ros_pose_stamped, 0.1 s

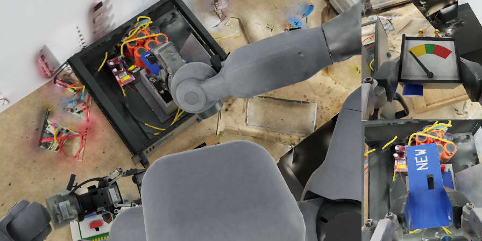R 449 12 235, 50 18 -85, 44 -90 7, 42. L 186 91 186, 20 -92 -35, -97 -14 -19, 60. Camera 4 45 1293, 28 -5 -96, -19 -98 0
right_pose: {position: {x: 0.4486, y: 0.0116, z: 0.2347}, orientation: {x: -0.934, y: -0.225, z: -0.276, w: 0.029}}
right_gripper: {position: 0.0415}
left_pose: {position: {x: 0.1861, y: 0.0909, z: 0.1861}, orientation: {x: 0.584, y: -0.576, z: 0.478, w: 0.313}}
left_gripper: {position: 0.0600}

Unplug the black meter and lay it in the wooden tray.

right_gripper: {position: 0.0000}
left_pose: {position: {x: 0.1666, y: 0.0847, z: 0.1618}, orientation: {x: 0.595, y: -0.576, z: 0.458, w: 0.324}}
left_gripper: {position: 0.0194}
